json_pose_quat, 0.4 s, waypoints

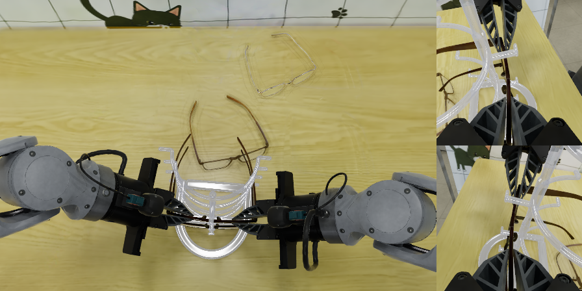R 217 -43 131, 7 80 -59, 99 0 12, 4. L 225 42 132, -6 -72 -69, -98 17 -10, 4. Camera 99 -10 849, 32 0 -95, 0 -100 0
{"right": {"position": [0.217, -0.043, 0.131], "rotation": [0.279, -0.614, -0.648, -0.354], "gripper": 0.004}, "left": {"position": [0.225, 0.042, 0.132], "rotation": [0.271, 0.578, -0.714, 0.287], "gripper": 0.004}}

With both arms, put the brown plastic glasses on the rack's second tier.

{"right": {"position": [0.216, -0.042, 0.120], "rotation": [0.279, -0.613, -0.649, -0.353], "gripper": 0.000}, "left": {"position": [0.225, 0.042, 0.121], "rotation": [0.272, 0.579, -0.714, 0.284], "gripper": 0.000}}
